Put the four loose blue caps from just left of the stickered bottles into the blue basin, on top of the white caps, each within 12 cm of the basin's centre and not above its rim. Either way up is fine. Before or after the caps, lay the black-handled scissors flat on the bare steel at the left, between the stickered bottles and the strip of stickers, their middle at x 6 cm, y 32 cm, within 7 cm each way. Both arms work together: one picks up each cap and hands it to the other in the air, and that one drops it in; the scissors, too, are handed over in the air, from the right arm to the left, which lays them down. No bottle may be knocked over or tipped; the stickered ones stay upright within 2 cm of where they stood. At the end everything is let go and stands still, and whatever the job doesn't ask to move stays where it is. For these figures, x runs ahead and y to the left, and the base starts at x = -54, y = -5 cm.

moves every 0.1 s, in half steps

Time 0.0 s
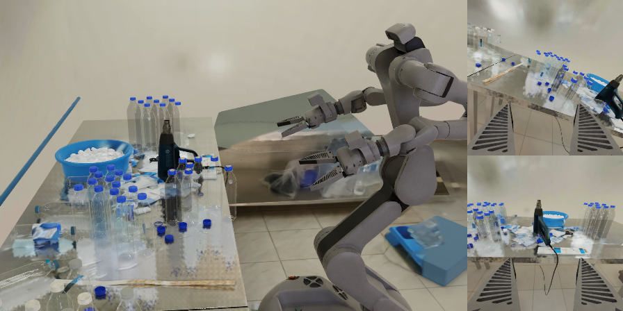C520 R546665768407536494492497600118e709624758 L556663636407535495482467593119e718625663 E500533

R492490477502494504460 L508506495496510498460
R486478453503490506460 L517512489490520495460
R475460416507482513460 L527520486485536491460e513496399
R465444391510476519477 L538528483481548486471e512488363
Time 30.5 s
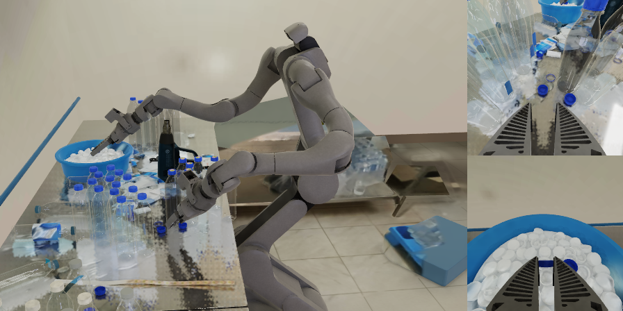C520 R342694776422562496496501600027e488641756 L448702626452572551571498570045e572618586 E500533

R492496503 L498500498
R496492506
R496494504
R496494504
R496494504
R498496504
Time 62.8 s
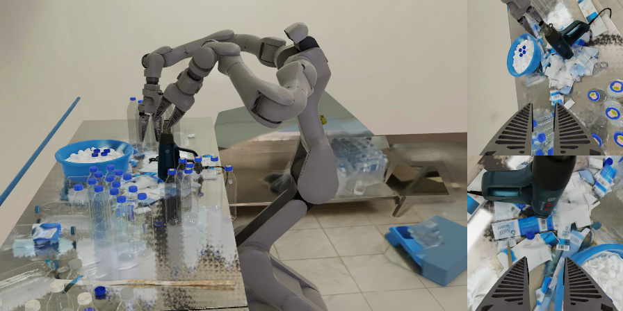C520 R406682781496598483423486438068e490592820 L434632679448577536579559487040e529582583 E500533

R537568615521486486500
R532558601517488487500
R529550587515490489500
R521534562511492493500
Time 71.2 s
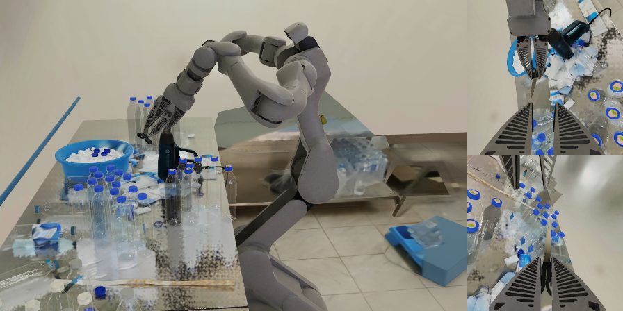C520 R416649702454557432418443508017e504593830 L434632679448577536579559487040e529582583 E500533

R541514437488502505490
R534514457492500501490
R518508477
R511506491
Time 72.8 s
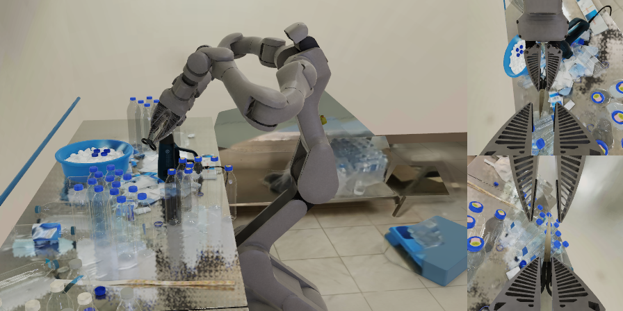C520 R422651693452551429420442512017e502595828 L430638682451579537581557485040e523585585 E500533

L470532526502506498500
L476522520502504498500
L483518515
L485514513
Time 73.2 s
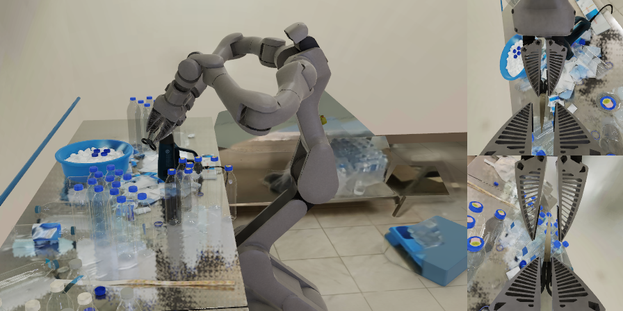C520 R422651693452551429420442512017e502595828 L426643685453579539581556484040e518588587 E500533

L491506507500502500487e496488502
L496500504500502502487e502482498
L492488497500500504466
L500494502500502500473
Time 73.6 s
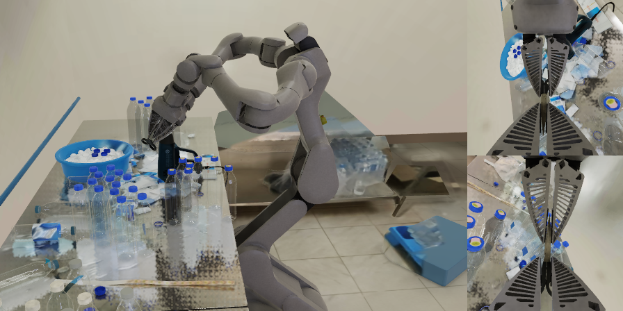C520 R422651693452551429420442512017e502595828 L425644685453579539581556484009e517587587 E500533

L502498504500502500491
L502498504500502500491
L502498504500502500491
hold
hold
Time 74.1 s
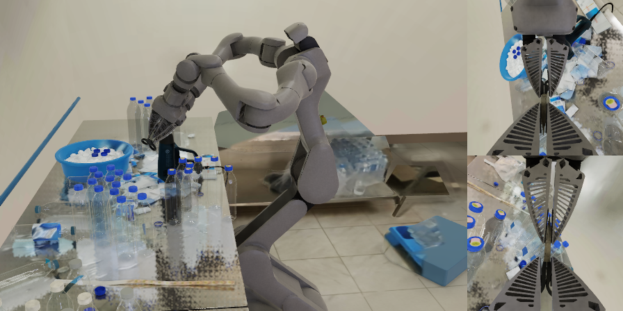C520 R422651693452551429420442513017e502595828 L425644686453579539581556483009e517587587 E500533

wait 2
R500500500500500500531
R500500500500500500531
R511490515500500500526
R522480528500500500506 L498502496
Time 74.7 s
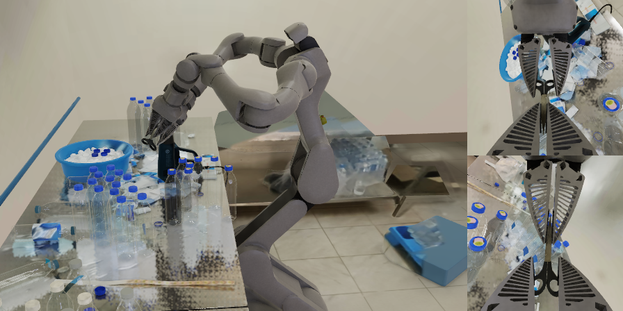C520 R423651694452551429420442513045e503595829 L425644686453579540581556482009e517587587 E500533

R530464547 L503490482
R535456561 L510480471
R524462552 L527472436506492498492
R515472535 L544468407512486497492
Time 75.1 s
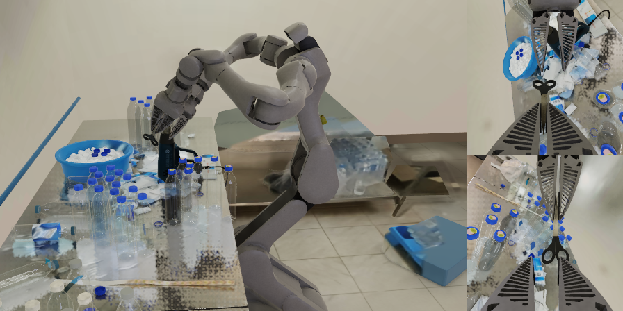C520 R433649704454554429417446512046e518595834 L429637679453577542581557487009e527583584 E500533

R495446514499500510500e528460504 L556488380521472492492
R479444510499500512500e516468503 L535514417514480495492
R472448504499500514500 L562550403529472486492e619664494
R480472502499500508500 L587560371542462481492e656722503
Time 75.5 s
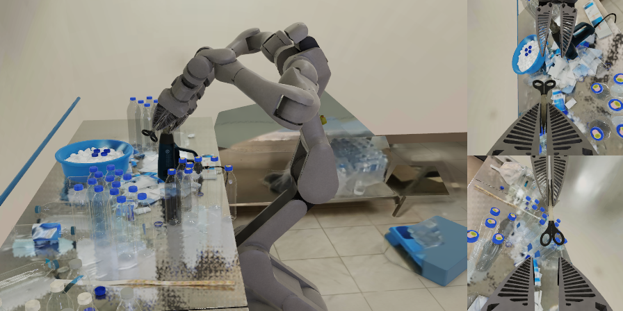C520 R432643705452552429419443512046e521591835 L431632670448574543580560495009e542583582 E500533

R490492501 L605562322556446478492e705746521
R494496502 L617570267566430475492e753740543
R496496502 L627582219573416470492e785712570
R496498502e498484500 L638598190573410466492e797670593
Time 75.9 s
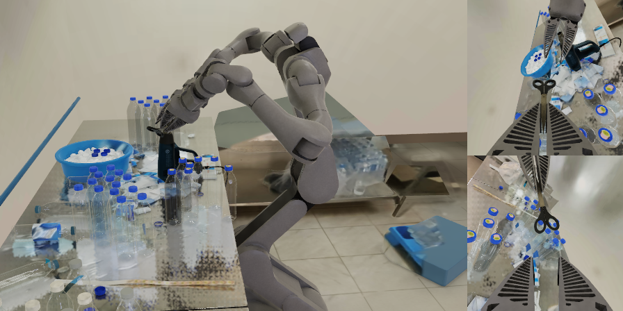C520 R431642705452551429420442512046e521590835 L439630662444564554581557517009e557610583 E500533

Re498480500 L646610191571412466492e782620609
R492486499 L643626229563422467492e742572614
L624626309552442474492e669530598
L585612389539462485492
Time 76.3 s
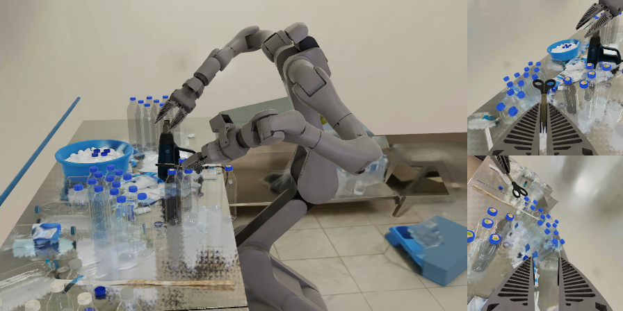C520 R431642705452551429420441512046e520588835 L460647615430553547567526570009e598626601 E500533

R502504502 L561604415531470493492
R502504502 L548614432525476494492e545496536
Re496482500 L543624443521480494492e535484519
Re496482500 L544630452517484493492
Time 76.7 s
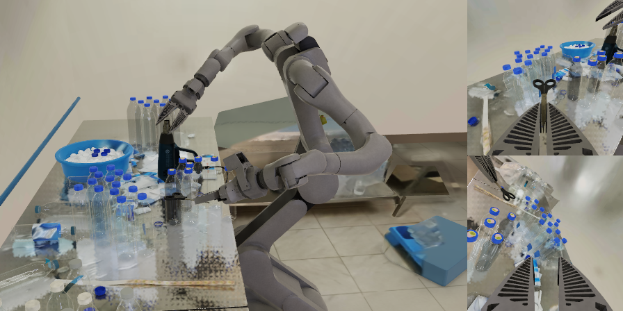C520 R432643705452552429419442512046e520587835 L471672600424547544553508584009e607628609 E500533

R494490499 L540630455514486495492
L529628462510488497492e492508497
L523624470508490499492e481506486
L518606477504494498492
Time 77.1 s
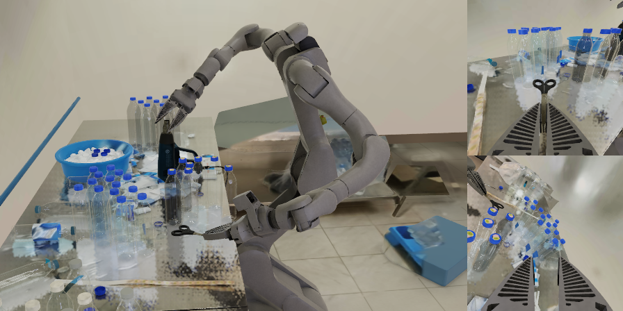C520 R431642705452551429420442512046e520586835 L477698594421545542547500588009e605631610 E500533

L507588485
L501560492e475506482
L498542496e482492478
Re496486500 L502530494
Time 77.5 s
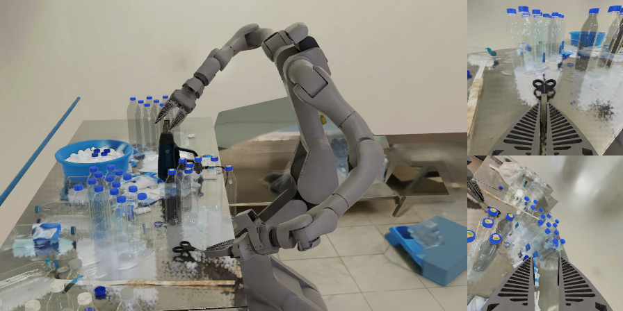C520 R431642705452551429419442512046e520586835 L477710593421545541546500589009e601633607 E500533

Re496484500 L502524496
R498496500 L498512498
L500506498e497492492
Le499490492
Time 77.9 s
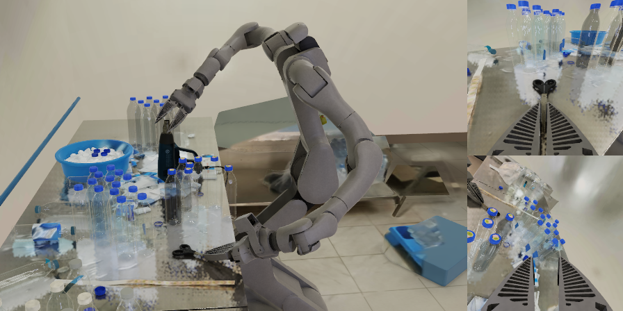C520 R431642705452551429420442512046e519584835 L477712593421545541546500589009e599633607 E500533

L502502498
hold
hold
L502502500500498500526
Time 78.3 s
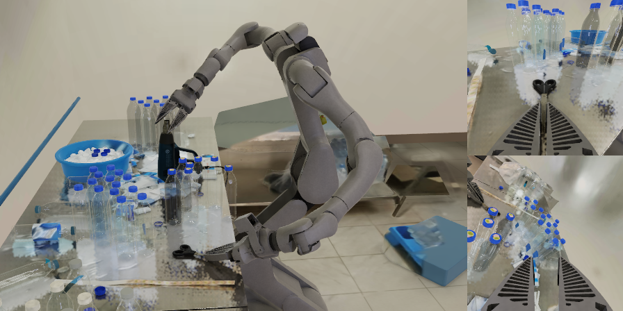C520 R431642705452551429420442512046e519584835 L477712593421545541546500589012e599632606 E500533

L502500500500498500526
L504488500500500500519
L506478497e509470485
L517456491e522452482
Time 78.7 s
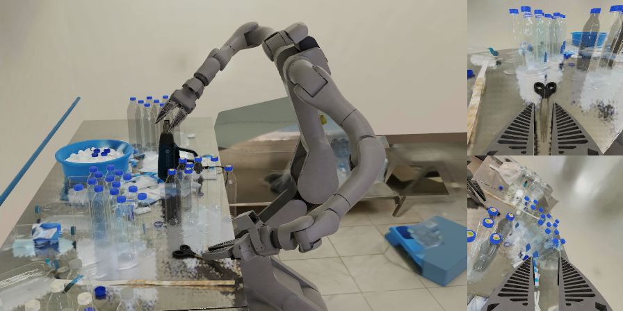C520 R431642705452551429420442512046e519584835 L478708592420544541545500589032e601629605 E500533

L527438490
L533426489
L537424491
L531446495
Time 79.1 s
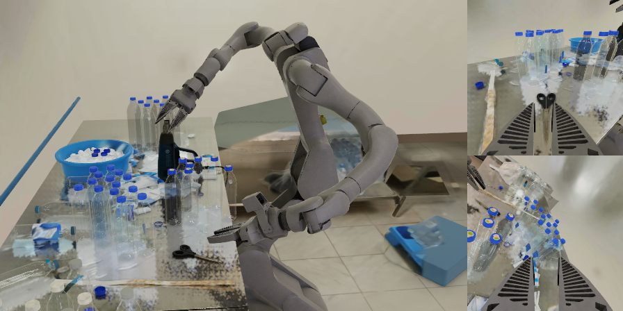C520 R431642705452551429420442512046e519584835 L483693589420544540546501589032e608619604 E500533

L522470500e515454491
L512488501e505468488
L508498501
hold
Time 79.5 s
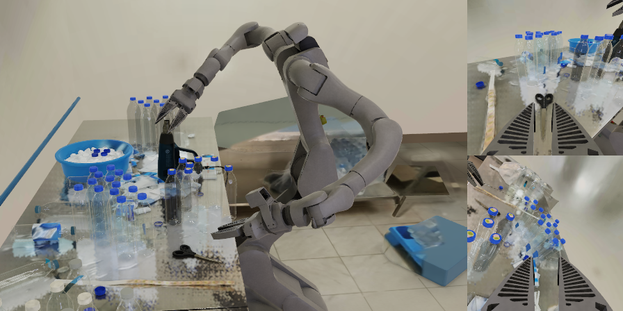C520 R431642705452551429420442512046e519584835 L485690589421545541546500589032e610614603 E500533

hold
L498496500
L498496500
hold
hold
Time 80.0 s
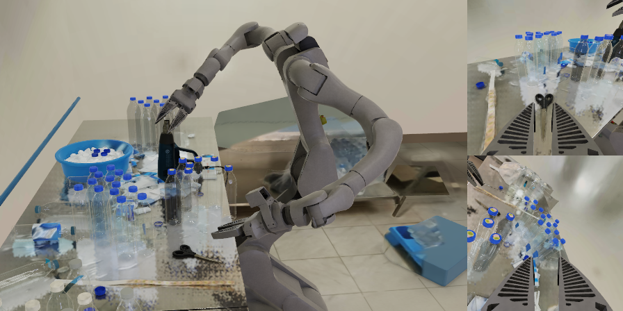C520 R431642705452551429420442512046e519584835 L485690589421545541546500589032e610614603 E500533

hold
hold
hold
hold
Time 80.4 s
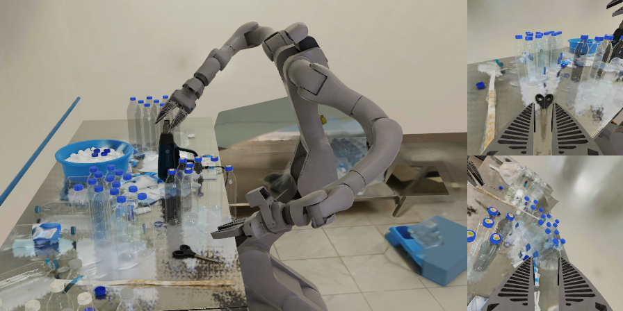C520 R431642705452551429420442512046e519584835 L485690589421545541546500589032e610614603 E500533

hold
hold
hold
hold
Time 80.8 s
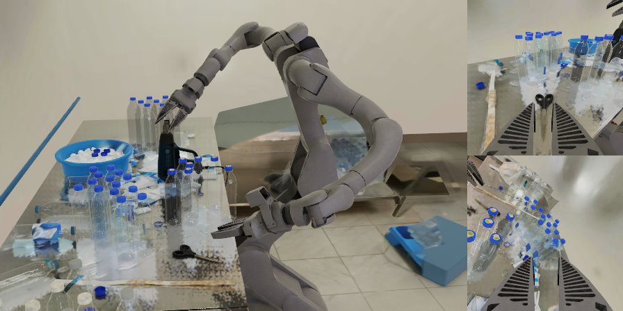C520 R431642705452551429420442512046e519584835 L485690589421545541546500589032e610614603 E500533

hold
hold
hold
hold
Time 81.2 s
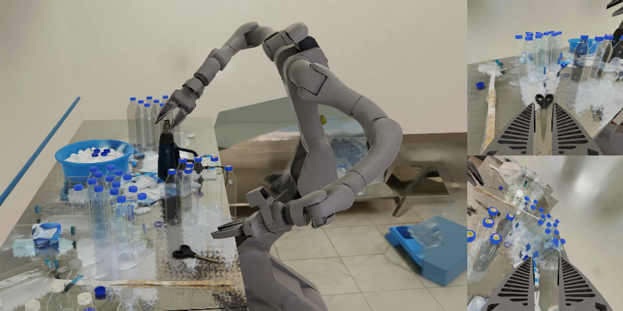C520 R431642705452551429420442512046e519584835 L485690589421545541546500589032e610614603 E500533

done
